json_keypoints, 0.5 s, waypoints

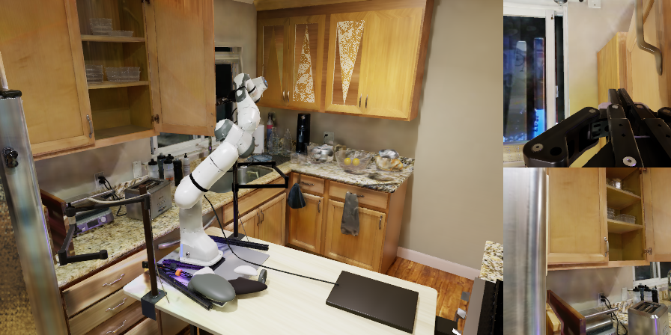R 218 -583 684, 91 5 -41, -3 100 4, 2. Camera -994 1187 959, 46 -83 -31, -88 -48 0
{"arm": {"points": [108.5, -588.2, 733.5, 218.2, -593.6, 683.9, 217.5, -571.9, 684.7]}}

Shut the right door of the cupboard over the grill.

{"arm": {"points": [119.2, -584.8, 741.3, 228.2, -591.0, 690.5, 227.4, -569.7, 690.5]}}
